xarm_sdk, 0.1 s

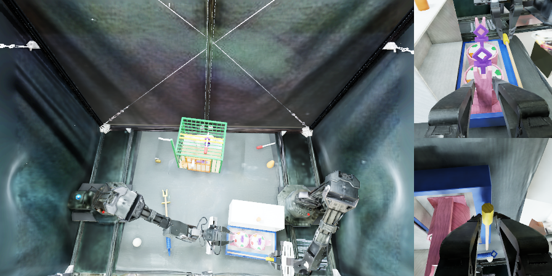R -244 -295 67, 4 41 -91, -99 14 2, 13. L -159 -122 101, -10 -97 -23, -99 11 -1, 22. Camera -216 10 1234, 44 -1 -90, 1 -100 2
right.set_servo_cartesian([-244.2, -294.7, 66.6, 178.7, 24.2, -98.5])
right.set_gripper_position(183)
left.set_servo_cartesian([-158.8, -122.0, 101.4, -176.4, -76.9, -99.7])
left.set_gripper_position(309)

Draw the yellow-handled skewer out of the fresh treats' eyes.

right.set_servo_cartesian([-238.5, -295.8, 55.7, 179.7, 24.4, -97.6])
right.set_gripper_position(0)
left.set_servo_cartesian([-158.9, -122.0, 101.4, -176.2, -76.9, -99.9])
left.set_gripper_position(0)
